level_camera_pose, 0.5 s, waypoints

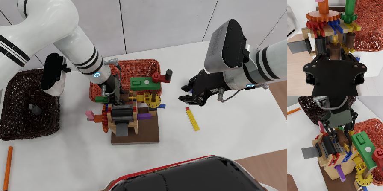R 111 452 235, -51 85 17, 31 0 95, 25. L -69 529 261, 26 96 1, -5 0 100, 26. Camera 792, 0 89 45, 100 0 0
R528613309449585517531500595025 L483632315526596501495500600026

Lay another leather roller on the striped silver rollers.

R528613309449585517531500595026 L483636317526596501496500600020
